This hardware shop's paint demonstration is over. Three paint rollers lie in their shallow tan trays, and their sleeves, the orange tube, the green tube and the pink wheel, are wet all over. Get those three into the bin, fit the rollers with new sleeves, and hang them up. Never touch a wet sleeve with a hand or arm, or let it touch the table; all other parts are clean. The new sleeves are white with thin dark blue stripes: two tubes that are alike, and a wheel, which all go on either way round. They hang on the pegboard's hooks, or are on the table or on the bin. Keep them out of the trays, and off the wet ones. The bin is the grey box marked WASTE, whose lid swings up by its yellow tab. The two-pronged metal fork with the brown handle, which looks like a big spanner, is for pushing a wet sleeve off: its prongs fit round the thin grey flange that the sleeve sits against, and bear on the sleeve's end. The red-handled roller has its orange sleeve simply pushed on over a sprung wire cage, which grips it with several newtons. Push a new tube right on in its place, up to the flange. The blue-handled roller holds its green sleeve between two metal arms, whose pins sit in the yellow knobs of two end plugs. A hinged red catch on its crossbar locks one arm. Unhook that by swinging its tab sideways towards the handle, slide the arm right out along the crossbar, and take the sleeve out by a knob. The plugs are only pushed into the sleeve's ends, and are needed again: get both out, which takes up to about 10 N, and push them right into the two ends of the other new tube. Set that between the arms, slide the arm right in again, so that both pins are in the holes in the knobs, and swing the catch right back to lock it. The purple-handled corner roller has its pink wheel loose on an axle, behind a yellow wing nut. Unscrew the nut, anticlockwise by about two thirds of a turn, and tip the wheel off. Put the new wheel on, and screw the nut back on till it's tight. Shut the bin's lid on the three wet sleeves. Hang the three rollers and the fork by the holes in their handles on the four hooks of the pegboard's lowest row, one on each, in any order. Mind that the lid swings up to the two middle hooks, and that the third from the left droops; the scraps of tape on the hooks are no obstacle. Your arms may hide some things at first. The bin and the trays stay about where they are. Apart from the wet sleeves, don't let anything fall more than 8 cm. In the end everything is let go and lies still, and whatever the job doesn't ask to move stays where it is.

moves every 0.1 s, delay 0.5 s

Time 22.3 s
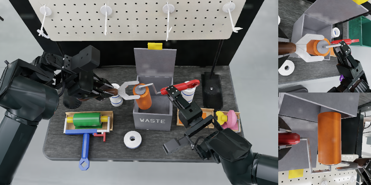C559 R515668351448498585491401492022e596621257 L469657343564577509505508400022e410630257

L502500499
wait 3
L503502501500501499490
L504505502500501497490
L504506503499500496490
L504505502
L505503501
L506503500
L507502500
L507501500
L505500501
L505499501
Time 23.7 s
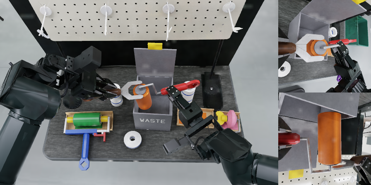C559 R515668351448498585491401492022e596621257 L472659344567574508504507400022e412631258

L506499501
L505500500
L503500500
hold
hold
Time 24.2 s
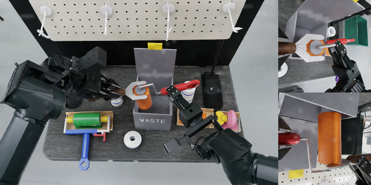C559 R515668351448498585491401492022e596621257 L474659344567574508504507400022e413631258

hold
L501509501
L501519502
L500517501
L500516500
L501516501
L500517500500500501490
